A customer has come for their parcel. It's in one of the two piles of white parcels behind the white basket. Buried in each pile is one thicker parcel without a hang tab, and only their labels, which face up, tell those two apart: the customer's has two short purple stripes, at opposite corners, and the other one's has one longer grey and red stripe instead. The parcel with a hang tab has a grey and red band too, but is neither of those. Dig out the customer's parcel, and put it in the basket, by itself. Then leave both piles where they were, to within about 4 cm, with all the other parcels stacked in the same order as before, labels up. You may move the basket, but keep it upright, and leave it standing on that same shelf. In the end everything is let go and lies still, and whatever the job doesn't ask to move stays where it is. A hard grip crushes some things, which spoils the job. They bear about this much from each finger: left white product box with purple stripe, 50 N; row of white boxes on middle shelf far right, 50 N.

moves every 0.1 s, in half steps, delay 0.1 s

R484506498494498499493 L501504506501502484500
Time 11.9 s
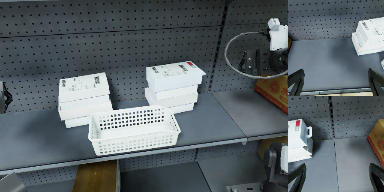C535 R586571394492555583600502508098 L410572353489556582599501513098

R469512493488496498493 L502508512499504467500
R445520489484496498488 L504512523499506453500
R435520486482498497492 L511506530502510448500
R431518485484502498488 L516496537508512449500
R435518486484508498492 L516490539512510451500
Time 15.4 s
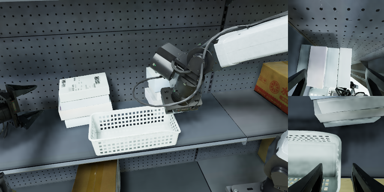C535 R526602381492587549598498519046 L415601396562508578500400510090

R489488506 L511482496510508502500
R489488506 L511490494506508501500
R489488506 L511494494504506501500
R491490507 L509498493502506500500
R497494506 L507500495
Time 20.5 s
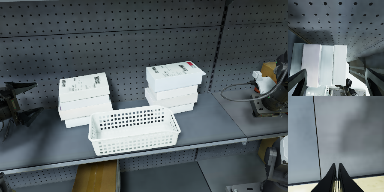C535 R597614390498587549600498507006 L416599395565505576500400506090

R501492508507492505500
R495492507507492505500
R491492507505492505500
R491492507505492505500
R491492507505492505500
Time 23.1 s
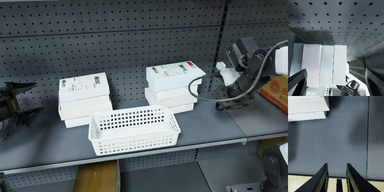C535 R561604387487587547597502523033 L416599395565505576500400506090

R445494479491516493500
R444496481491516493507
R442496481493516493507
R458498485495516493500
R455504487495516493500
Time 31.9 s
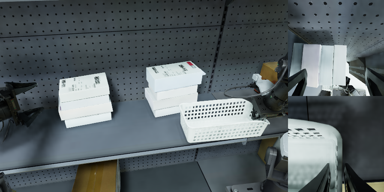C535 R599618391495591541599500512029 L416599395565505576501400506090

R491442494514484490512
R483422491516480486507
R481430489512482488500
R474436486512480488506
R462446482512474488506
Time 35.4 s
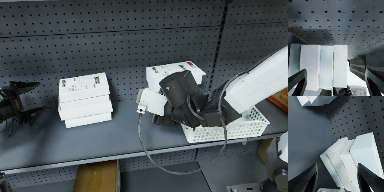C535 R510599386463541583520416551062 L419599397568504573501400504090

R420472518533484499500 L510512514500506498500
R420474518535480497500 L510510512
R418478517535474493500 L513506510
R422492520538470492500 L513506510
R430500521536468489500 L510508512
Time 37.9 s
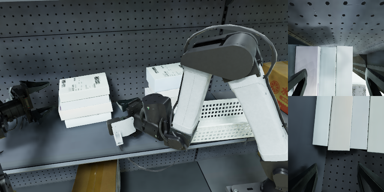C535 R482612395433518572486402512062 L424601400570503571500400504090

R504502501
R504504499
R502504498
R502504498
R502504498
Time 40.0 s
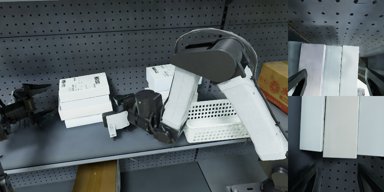C535 R477614407435517574489401513062 L425604400567506574498400509090

R464504533501494496500 L503480507507494507500
R469504528501496496500 L507478507509496507500
R472506522501496496500 L509476507509496506500
R480506513501496494500 L513480508509498506500
R487504508501496496500 L515480508509498506500
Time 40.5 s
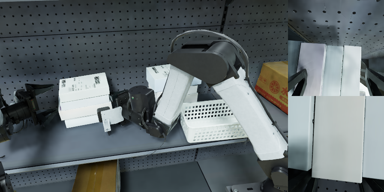C535 R472614412435517574489401513062 L427604401566507575499401510090

R489502502501494496500 L517480511509498506500
R489500502501494496500 L523480510509498506500
R488500500501494496500 L527480508510500504500
R486500498501494496500 L531478507510502504500
R486498498502494498500 L526478504508504503500
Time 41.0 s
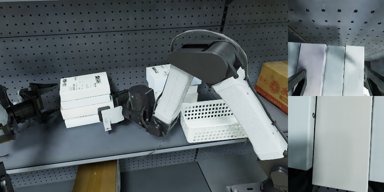C535 R473615414436518575488402514062 L430604403564507577500400509090

R490498496502494498500 L524480504508504503500
R490498496 L524480504508504501500
R492498497 L528480504508504501500
R493498495 L526480502508504501500
R495498495 L528480500508506501500
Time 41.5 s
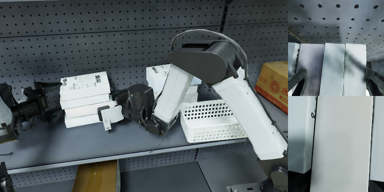C535 R472615414434518573487402513062 L433603404563507577501400509090

L526482500506504501500
L522482499506506501500
L518482499506506501500
L515482496506506501500
L513482496506506501500
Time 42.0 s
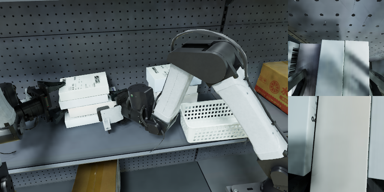C535 R472615413434518573486402513062 L435603404563507577501400509090

L513482496506506501500
L513482496506506501500
L511482496506506501500
L509484497506504501500
L505486497506504501500
L504490499
L502492498
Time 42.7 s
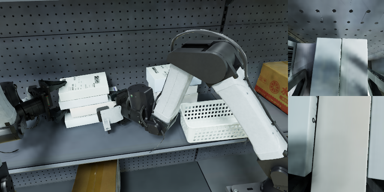C535 R471615413434518573486402513062 L436602404564507577501400508090

L502492498
L500494500
L500496500
hold
hold
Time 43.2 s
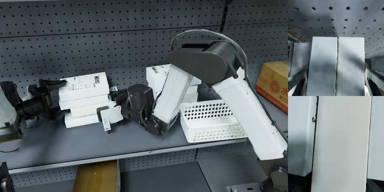C535 R472615413434518573486402513062 L437601404565506576501400506090

hold
hold
hold
R506500501 L498502502498498500494
R510500502 L498502502498498500494
R512500504 L498500502498498500489
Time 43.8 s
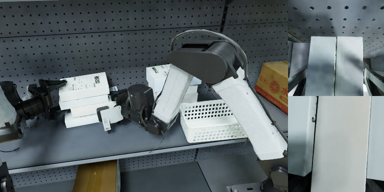C535 R472615413434518573487402513062 L437601404565505576502400506085

R513500506 L498500502498498500489
R511496508 L498500502498498500489
R509496507 L498502502498498500489
R507496505 L498502502498498500489
R507496505 L498500502498498500489
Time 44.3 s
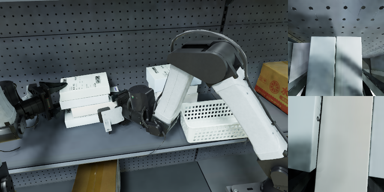C535 R472615413434519573486402513062 L437601404565505576502400506065

R507496505 L498492502498498500489
R503496505 L498486502500498500489
R503496505 L498472502502498500489
R503496505 L498464502504498501494
R503496505 L498466502504498501489
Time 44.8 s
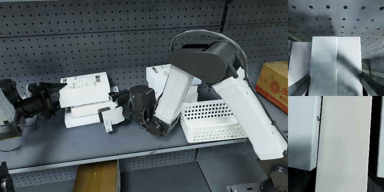C535 R472615413433518572487402513062 L437599404565506575501400508058

R502494502500502500494 L495470503504498501494
R502492502500502500494 L493476503502498500494
R502492502500502500489 L493476503502498500489
R502494502500502498489 L493472505504498501494
R502490500498502498489 L493472505504498501494
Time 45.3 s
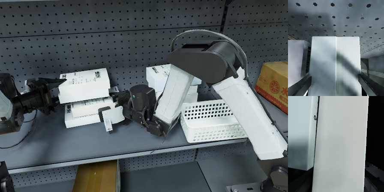C535 R472614413433517572488401512050 L437595403566507575501400508055

R502488500498502498489 L493472507504498501489
R502490500497502495489 L493476507506498503494
R502498498497502493489 L493478509506498503494
R502504498497502493489 L493482509508498503494
R502504498497502493494 L493482509508498503504
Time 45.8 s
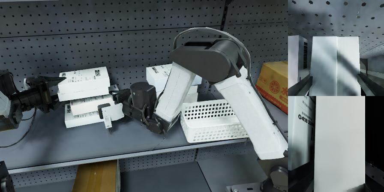C535 R472612413433515573489401511041 L438593403566508575500401511054

R502504498497502493489 L492480511510498504500
R502502498497502493494 L492480511512498504500
R502504498497502493494 L492480511512498504500
R502504498497500493494 L493484507510498504500
R504506499499500496504 L493488505508498503500
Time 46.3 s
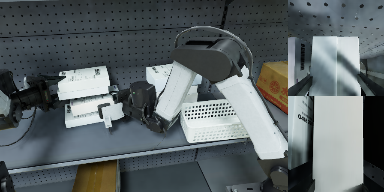C535 R472611413433517573488401512040 L437592404566507575501400509054

R504506499 L495492503506498503500
R502508498 L498494502
R502506498 L498496502
R502506498
R500506498
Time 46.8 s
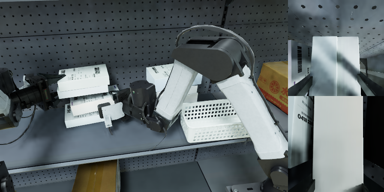C535 R473611413433517572488401512040 L437591404565506575502400507054

R500506500
R502506500
R502506500
R500506500
R500506498
R500506500
R500506500
R500506500
R500506500
R500506500
R500506500
R500506500
R500506500
R500504500
R500504500
R503500494498502502500
R504498490495502505500 L498500498
R506492485493502509500 L498500498
R511486481492504511500 L496502497
R514480464491504509500 L494502497
R514474452491502507500 L492504497
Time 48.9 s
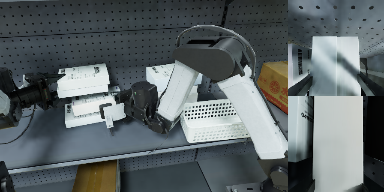C535 R475611411434518573490402515040 L437591404565506576502400506054

R519472432491500505500 L490504496
R519468420491500505500 L493504495
R512470437493498507500 L495504495
R512468435493498509500 L497504493
R518466434493500509500 L497504493
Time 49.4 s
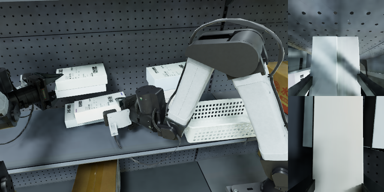C535 R480610399436523573487403520040 L435591404564506577502400506054

R517464442494500509500 L497504491
R521460443493500509500 L493510491
R527456446490502511500 L491516491496504499500
R545448446482506511500 L485530490496504501500
R554436452478512513500 L484544487494506501500
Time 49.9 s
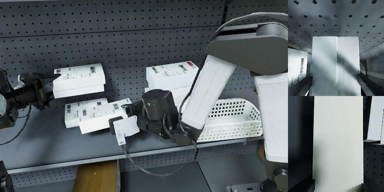C535 R489611386437534570478406526040 L433591404563505577503400505054

R536420475482514522500 L488546488492506499500
R541412486484516526500 L492550489492506499500
R549424485482516524500 L494546489496506499500
R566434480479516519500 L494548487498508502500
R571432485479518519500 L494548487496506501500
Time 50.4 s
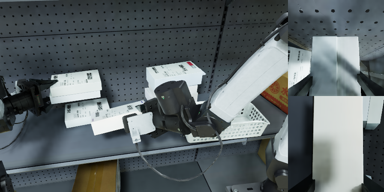C535 R501603380442543569479410538040 L429598403563508577503400508053

R572432491479518517500 L498544488496506501500
R574440493477516515500 L500540488498508500500
R553456496481512515500 L504534488498508500500
R554462494479512515500 L504534490496506497500
R556464495477510515500 L506532491498506498500
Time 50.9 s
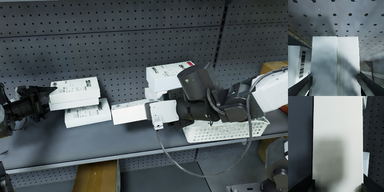C535 R517596377449552569481415550040 L428603403563510577505401509053

R565454498479512515500 L506536491498506498500
R566448504481512519500 L508538489496506497500
R564448508480510521500 L508536489498506498500
R553448510484506522500 L508532489498506498500
R553448510487502520500 L508530489498506498500
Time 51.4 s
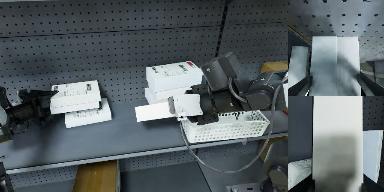C535 R536596379458563566487424564040 L428607403563510577505400508053

R553452508487498518500 L508526489496506497500
R558454507487498516500 L508522489498506498500
R532456503494494515500 L508520489496506497500
R530458501496492514500 L508522487496506497500
R538458504496492514500 L508520487494506497500
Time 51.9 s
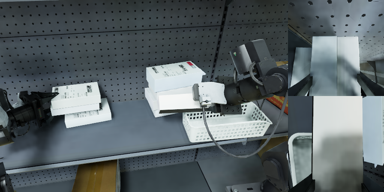C535 R550594381460568561493432573040 L428608403563509577506400507053

R559458509492494511500 L508520487495506495500
R539458508498492510500 L508520487495506495500
R531456509498488510500 L508518489495506495500
R535456512498486512500 L505510493496504497500
R550456516496492512500 L505504495
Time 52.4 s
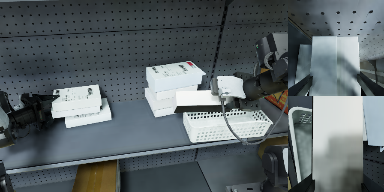C535 R564594382461574554498440580039 L429610402565510576505400509053

R549456520499494508500 L502502498498500498536
R534456515503490507500 L502504498498500498536
R526458514505490507500 L502506498496500497520
R520458515507492507500 L500512500494498497500
R511456518509494507500 L500514500492498497500
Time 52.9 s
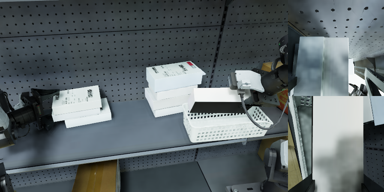C535 R576594383462580546500450587039 L429609402566508575505400506088

R507456519511494508500 L500514500492498499500
R505456521511496508500 L500510500494498499500
R507456521509498507500 L500508500
R506458523509500507500 L500504502
R506458523507502507500
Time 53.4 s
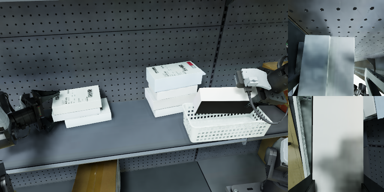C535 R580594383462582542499454589039 L429611401566509575504400509088

R509460522507502507500
R503460521509502507500
R501462520511502506500
R495462519513500506500 L498496502
R495462519513500506500 L500496500
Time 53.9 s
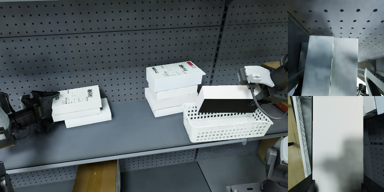C535 R581593383461583540500457590039 L429611402565510575504401510088

R495462521515500506500 L500496500
R497462522515502506500 L500496500
R495468519513502506500 L500496500
R496476514509502506500 L500496500
R496486510508502503500
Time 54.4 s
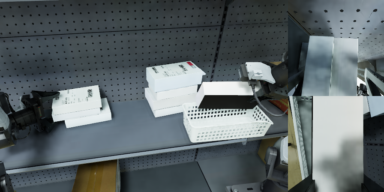C535 R581590385460581543500453588039 L429611402565510575504401510088

R499490506
R499494504
hold
hold
hold
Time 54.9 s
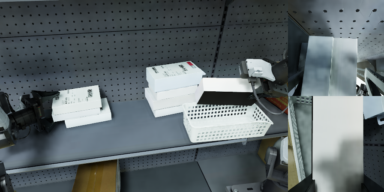C535 R581588386459579546502451587039 L429611402565510575504401510088

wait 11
R504516499490498500500 L488500496
R509528497482496499500 L477500492
R511544498476494500500 L462500486
R515550496472492498500 L452502482
R513546496470490495500 L456504483
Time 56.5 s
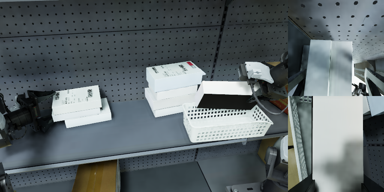C535 R581594387457582537502460592039 L423610400563509577505400508088

R511542496468490495500 L466506486496506497500
R507538495464490494500 L481500491496508497500
R503538494462488496500 L491494493496508497500
R497538491458488495500 L496480497498506498500
R498538489456488495500 L496472499496506497500
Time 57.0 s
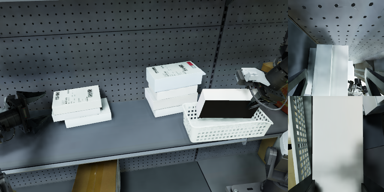C535 R584602389457588519498478597039 L418609399564509577505400508088

R496536485454488495500 L496478501497504495500
R497532481452490496500 L495484503495504495500
R498528477460494498500 L505498505495504495500
R498526471468496499500 L513504506493502495500
R497524469478496499500 L527502510495502495500
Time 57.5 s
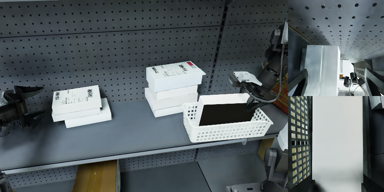C535 R584608391459591500492496600039 L418605399564509576506400507088

R494522471482496499500 L534502514495502495500
R494526473484498499500 L542502517
R494528473484498499500 L538504514
R494528473484498501500 L528506513496496497500
R494526475484496501500 L527506510497496495500
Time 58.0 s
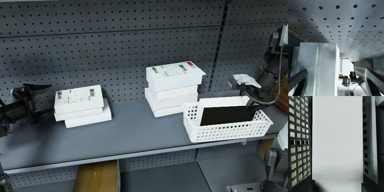C535 R584610390459591499493498600039 L425604401566509575506400507088

R494524475484496499500 L523508510495496495500
R492522472486496500500 L523510508495498495500
R492522472486496500500 L521512507494498497500
R492518472486496502500 L515512506494498497500
R494518475486498502500 L515514504493500495500
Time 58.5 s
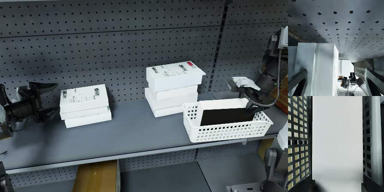C535 R584612390459591499492498600039 L429603403565509576506400506088

R494518475486498502500 L517514505493500495500
R494520473486498502500 L519514505493500495500
R492518472484498501500 L516514502493500495500
R493516470484496501500 L510516502493500495500
R492514472484498501500 L506516499493500495500
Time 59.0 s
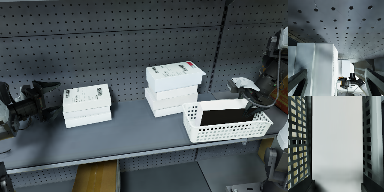C535 R584613391459591499492498600039 L431603404564509576506400506088

R492514472486496502500 L506516499492500497500
R494512473486496502500 L506516499492500497500
R494510475488496500500 L506516499492500497500
R495508479490498500500 L506516499492500497500
R495508479490498500500 L504516499492500497500
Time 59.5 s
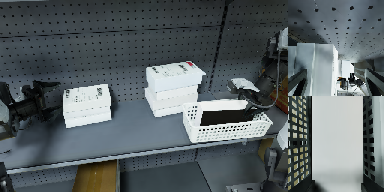C535 R584614390459591498492499600039 L431603404564509576506400507088

R495508479490498500500 L504514499494502497500
R495508479490498500500 L502510498
R497508479490498500500 L502506498
R497508479490498500500
R495508479490498500500
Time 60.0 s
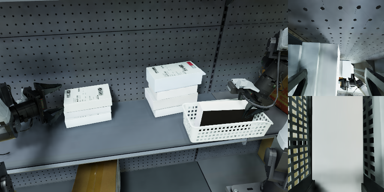C535 R584614390459591498492499600039 L431605404564510576505401509088

R495508479490498500500
R497506481492498499500 L493502493
R496506485494498499500 L484502487
R498504489496498499514 L469504477
R499502494498500500513 L459506467
R501496496500500500526 L449508462
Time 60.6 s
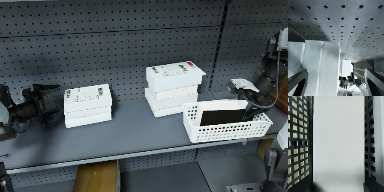C535 R583614389458591496492500600051 L429606401565510575503401511088

R506490503502502498518 L447506461
R510470502502502498510 L455504465506502503500
R514456502 L465500468505504505500
R515444504 L474500474505504505500
R517446509507500497500 L481498479505504505500
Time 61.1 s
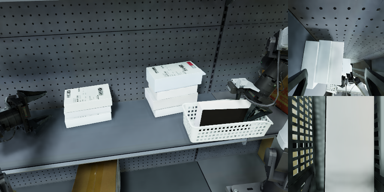C535 R583611388458590494492503600069 L420608395565510576501401513088

R515450504509500497500 L484492485507502505500
R516454502509500497500 L485488490509502506500
R515456504509500497500 L485486492509500507500
R515456506509498495500 L483486493509500507500
R515458508511498496500 L483486493509500507500
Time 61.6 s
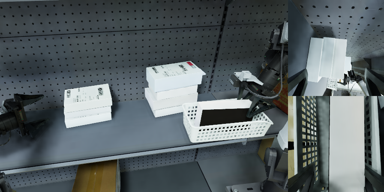C535 R584606388457590493493504600069 L419610393566511575501401513088

R515460506511498496500 L483484495509500507500
R515462506511500496500 L482480497511500508500
R515468506511500496500 L484478499511500508500
R513472508511500496500 L486478502511500508500
R513476508511500496500 L486478502513500508500
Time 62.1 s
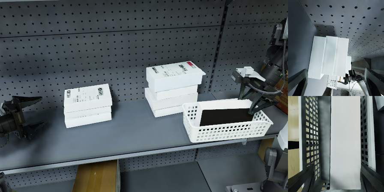C535 R584604388457590493492504600069 L418610392566511574500401514088

R513476508511498496500 L485478504513498510500
R513476508511498496500 L485478504513498510500
R513476510511500496500 L487478504511498510500
R511480508509500495500 L491484505509500507500
R505488505507500497500 L495492503
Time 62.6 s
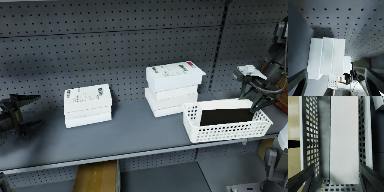C535 R585601389458591497492500600069 L417607392565509575504400509088

R502496502
L500504498
L500504498
L500504498
L502504498
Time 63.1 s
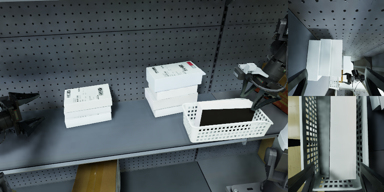C535 R586601389459591497492499600069 L416607393565509575505400508088

L502504498
hold
hold
hold
hold
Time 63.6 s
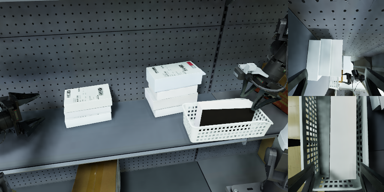C535 R586601389459591497492499600069 L416607393565509575505400508088

hold
hold
hold
hold
hold
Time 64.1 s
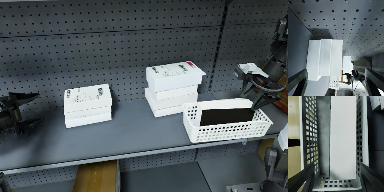C535 R586601389459591497492499600069 L416607393565509575505400508088

done
